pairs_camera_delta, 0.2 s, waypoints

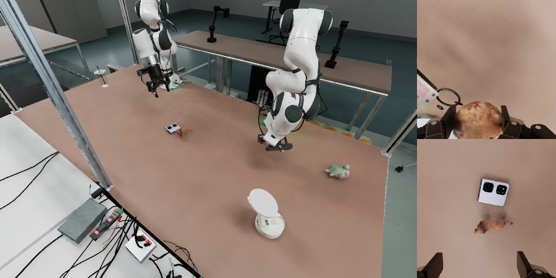R -271 -266 1220, 25 84 49, 62 -52 58, 89. L 320 14 1126, -4 32 95, -100 6 -7, 57. Camera 892, 0 -75 -66

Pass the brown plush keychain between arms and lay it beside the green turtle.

R: position x=+0 y=-1 z=+0 rotation rx=+0.0 ry=+0.3 rz=+0.2 grip=+1 | L: position x=+38 y=+13 z=-8 rotation rx=+0.0 ry=+4.0 rz=+2.9 grip=-40
